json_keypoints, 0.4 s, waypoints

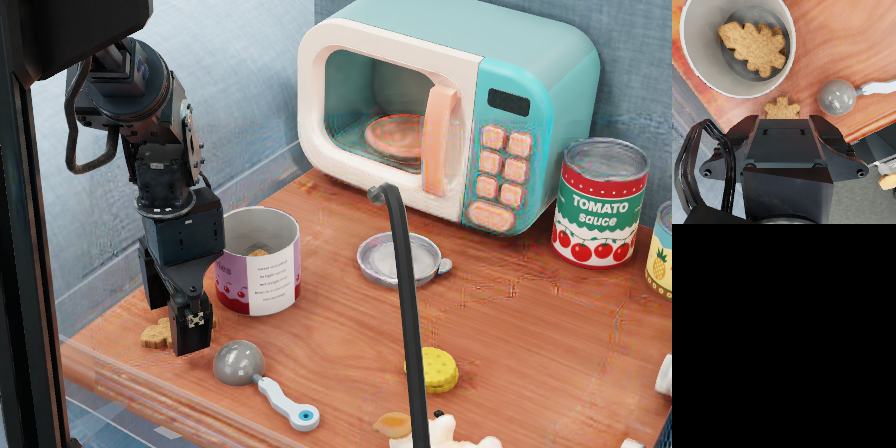R 231 160 21, 1 1 -100, -46 -89 -1, 49. Camera -163 -275 495, 66 49 -57, 60 -80 0
{"arm": {"points": [230.0, 158.6, 140.7, 246.7, 190.2, 21.1, 215.3, 129.3, 20.2]}}

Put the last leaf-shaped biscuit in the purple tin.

{"arm": {"points": [230.6, 158.9, 135.1, 245.0, 187.7, 15.1, 215.8, 130.9, 15.0]}}
